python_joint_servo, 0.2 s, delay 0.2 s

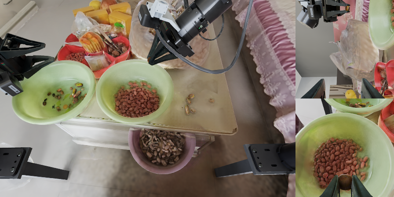R joints 47 101 83 -43 -35 -45, 219 -41 174, -15 69 -71, 98 21 0, 16. L joints -6 73 13 59 71 91, 227 236 184, 23 -97 -1, -1 1 -100, 40. Camera -68 -20 437, 53 -2 -85, -2 -100 1
right.servo_j([0.820, 1.765, 1.454, -0.745, -0.615, -0.790])
right.gripper.move(0.016)
left.servo_j([-0.109, 1.279, 0.222, 1.027, 1.234, 1.586])
left.gripper.move(0.040)

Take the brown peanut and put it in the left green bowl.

right.servo_j([0.863, 1.923, 1.505, -0.370, -0.774, -0.593])
right.gripper.move(0.014)
left.gripper.move(0.041)
